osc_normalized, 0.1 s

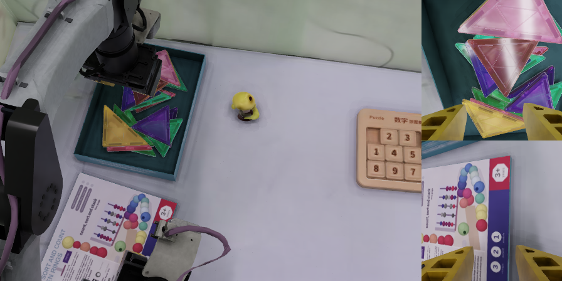R 145 93 59, 53 21 -82, -14 -93 -33, 34. L 415 169 76, 1 0 -100, -17 -99 0, 46. Camera 56 -2 817, 35 4 -94, 11 -99 0

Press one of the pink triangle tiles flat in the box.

[0.000, 0.000, 0.000, 0.000, 0.000, 0.000, 0.27, 0.006, -0.013, -0.003, 0.004, 0.003, 0.000, 0.02]
